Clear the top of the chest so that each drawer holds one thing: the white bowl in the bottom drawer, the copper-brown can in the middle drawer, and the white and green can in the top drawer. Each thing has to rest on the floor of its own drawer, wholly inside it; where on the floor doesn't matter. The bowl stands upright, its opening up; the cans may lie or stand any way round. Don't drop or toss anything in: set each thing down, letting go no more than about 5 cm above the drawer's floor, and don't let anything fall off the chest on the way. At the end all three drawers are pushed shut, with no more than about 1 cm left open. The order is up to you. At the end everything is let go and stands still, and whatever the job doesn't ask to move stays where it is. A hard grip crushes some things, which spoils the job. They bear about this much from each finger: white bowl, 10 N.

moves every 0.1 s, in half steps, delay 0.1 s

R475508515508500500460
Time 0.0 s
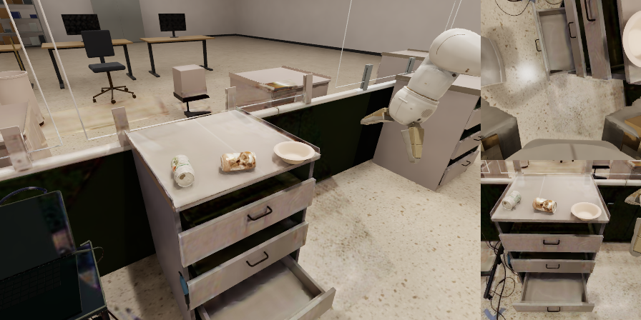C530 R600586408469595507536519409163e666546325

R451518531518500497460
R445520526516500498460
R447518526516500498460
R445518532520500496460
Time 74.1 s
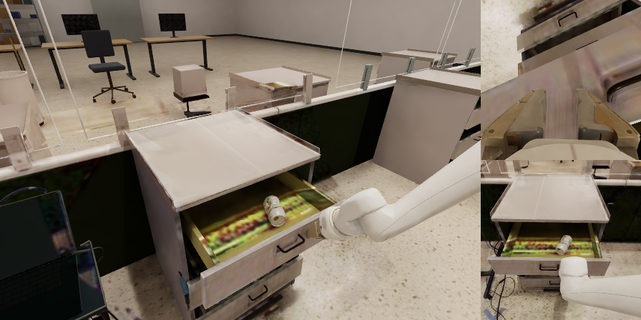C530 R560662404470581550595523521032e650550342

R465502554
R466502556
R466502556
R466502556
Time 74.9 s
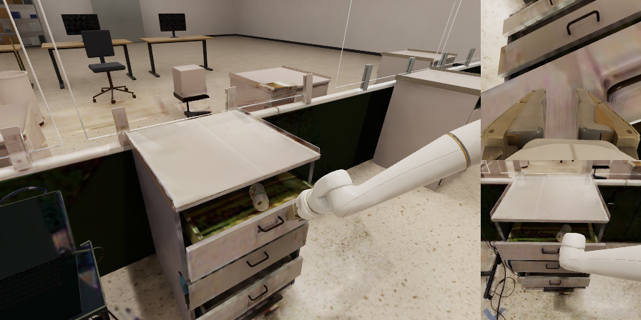C530 R547663425469581550595523521032e640556357

R483502528
R482502530
R480502533
R486502525
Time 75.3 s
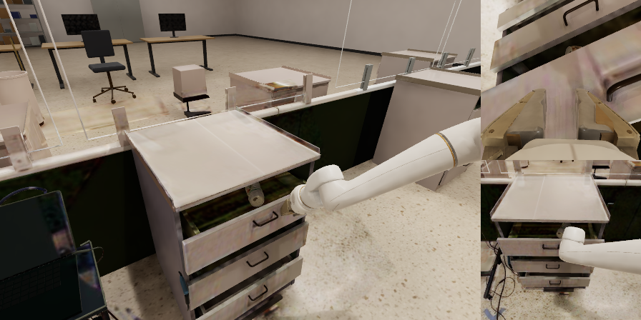C530 R543662430469581550595523521032e637558361

R489502520
R490502517
R492502515
R494502514
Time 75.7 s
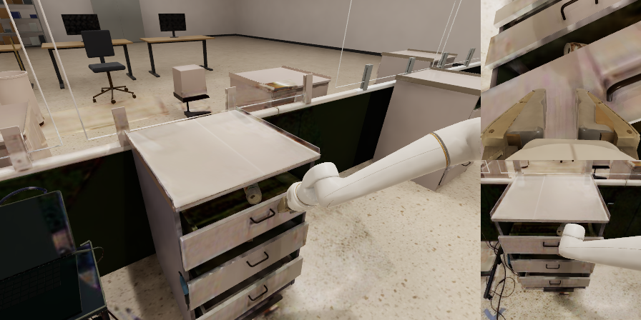C530 R541662433469581550595523521032e635559363

R494502514
R494502514
R493502512
R495502510
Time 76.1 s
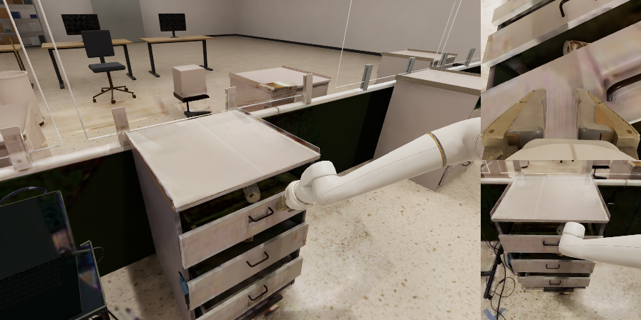C530 R540662435469581550595523521032e634560364

R496502507
R497502505
R499502504
R499502504
R499502504
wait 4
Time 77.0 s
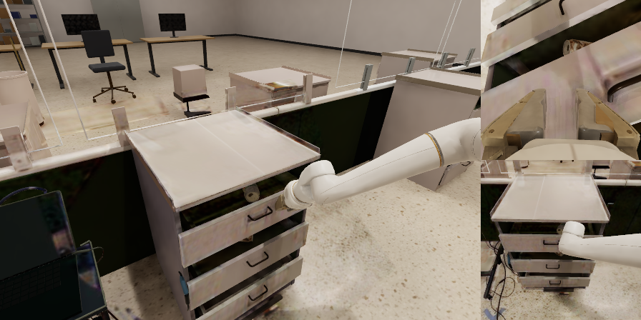C530 R540663436470581550595523520032e634560364

R515486479
R527470457
R523472462
R525458457500500500540
R534444443500500500540
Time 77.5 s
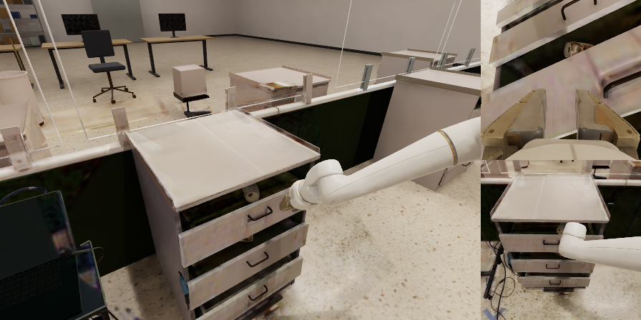C530 R544659430470581549595523520039e639557359

R535420440502500501540
R535418442502500499535
R534416444502500499522
R532416445502500501508
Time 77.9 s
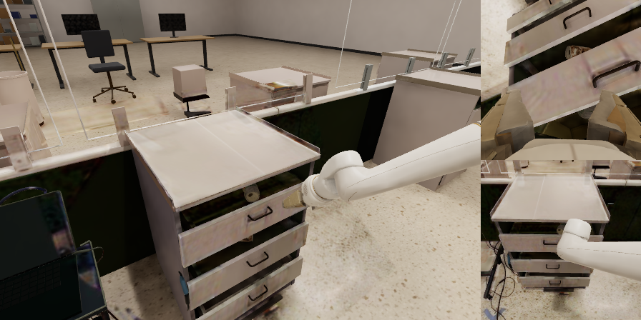C530 R551645419470582549595523520095e648550346

R531424449
R530432454
R518460474
R505484490
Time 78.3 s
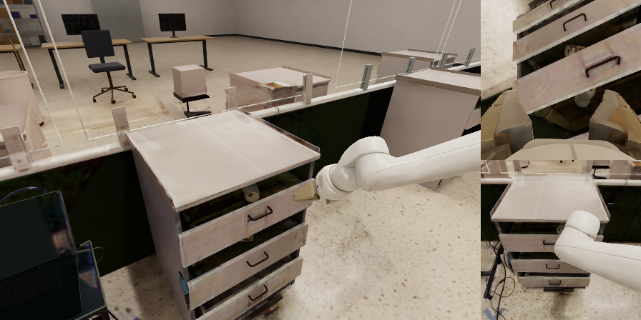C530 R556631410470581550595523520099e656547333

R500500494
R500500494
R500500494
hold
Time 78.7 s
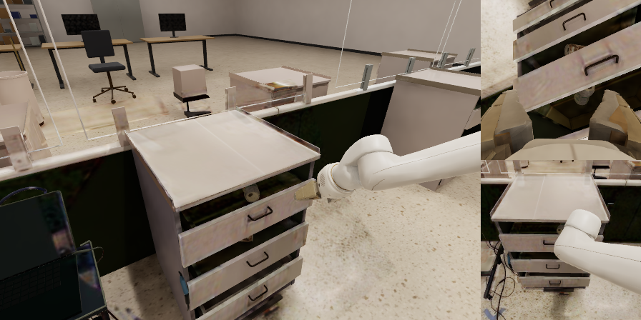C530 R556630409470581550595523520099e657546331

hold
hold
hold
hold
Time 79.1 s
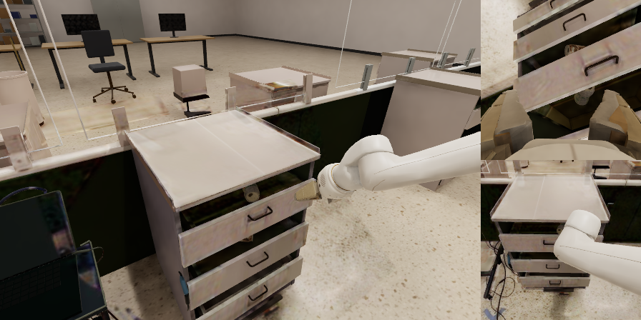C530 R557630409470581550595523520099e657546331

hold
hold
hold
hold
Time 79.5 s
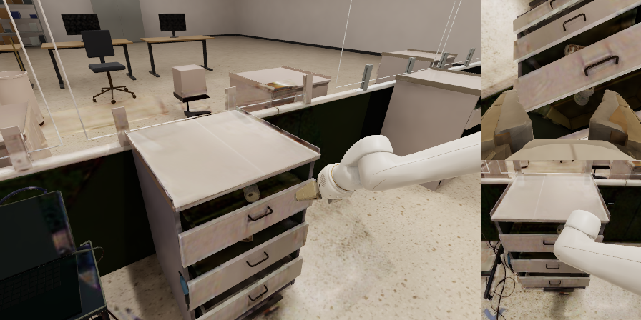C530 R557630409470581550595523520099e657546331

hold
hold
hold
hold
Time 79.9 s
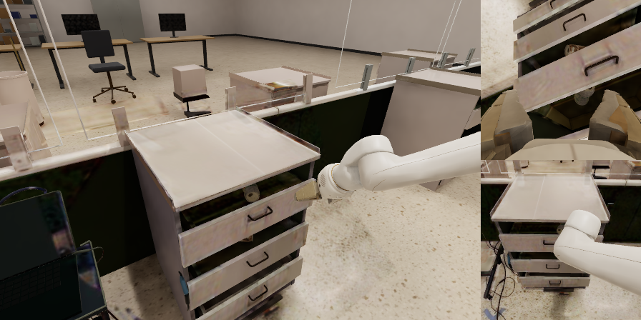C530 R557630409470581550595523520099e657546331

done
